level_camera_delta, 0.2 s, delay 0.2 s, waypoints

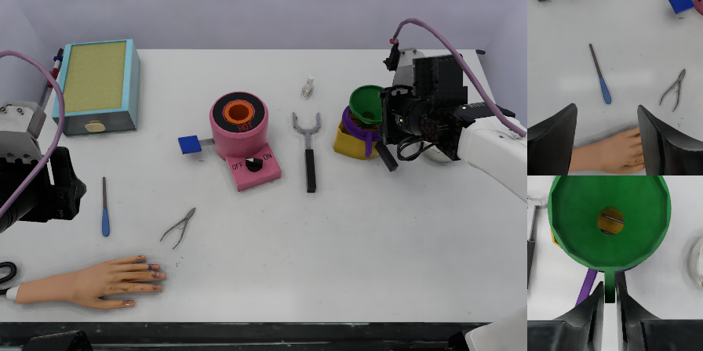R 242 600 460, -14 70 70, 98 -1 20, 9. L -305 508 281, 6 58 81, 100 1 -8, 55. Camera 727, 0 86 51, 100 -1 0

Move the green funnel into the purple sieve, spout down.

R500500500499500500518 L503501504501500500501
